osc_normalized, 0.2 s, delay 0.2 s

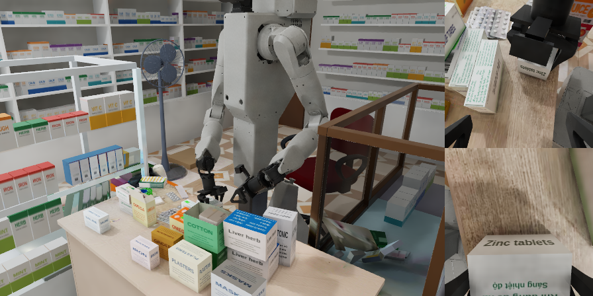R 347 154 20, -4 31 -95, 99 12 0, 67. L 313 290 133, 36 -67 -65, -88 -48 1, 85. Base. Head 0 66. Camera 1055 1335 813, -51 -79 -34, -84 54 0

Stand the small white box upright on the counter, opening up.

[-0.001, 0.004, -0.001, -0.001, 0.003, 0.005, -0.46, 0.000, 0.000, 0.000, 0.000, 0.000, 0.000, -0.91, 0.000, 0.000, 0.000, 0.000, 0.000]
